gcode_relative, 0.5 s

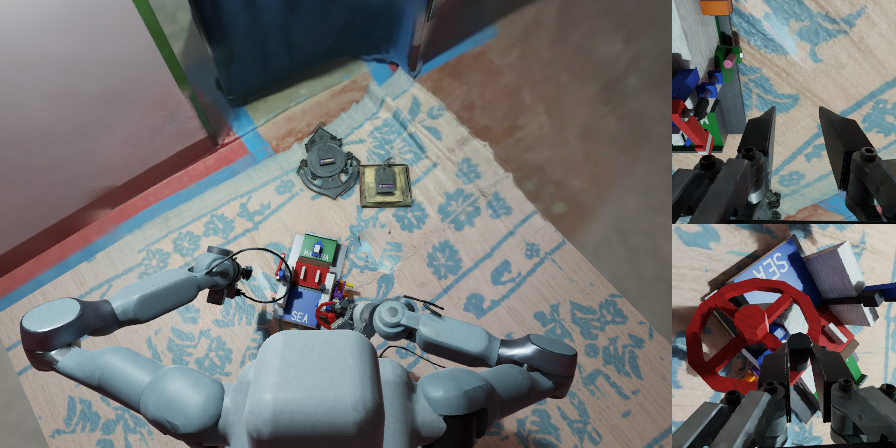R 262 -11 230, 24 50 -83, 61 58 53, 15. L 383 268 220, 24 -5 -97, 23 97 0, 29. Camera 48 -24 1555, 35 0 -94, 0 -100 0

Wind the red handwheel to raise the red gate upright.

T1 G91 G1 X-32.0 Y-33.7 Z-25.9 A0.0 B-0.2 C0.0 S0.0
T2 G91 G1 X0.0 Y0.0 Z0.0 A0.0 B0.0 C0.0 S29.2
